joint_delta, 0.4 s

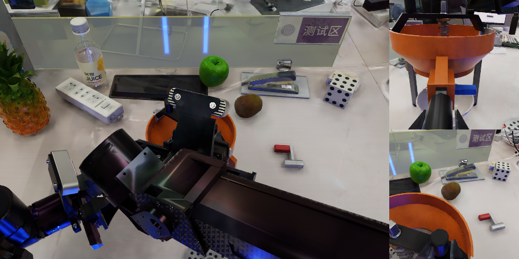R joints 53 109 89 -38 67 53, 387 -53 215, 85 -38 -35, -39 -92 5, 13. L joints -12 114 31 87 50 -1, 363 87 126, 47 -88 4, -88 -47 -1, 20. Camera 71 -26 604, 65 -1 -76, -1 -100 0

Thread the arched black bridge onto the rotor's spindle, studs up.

R509524542426513567487 L498500501497504501480
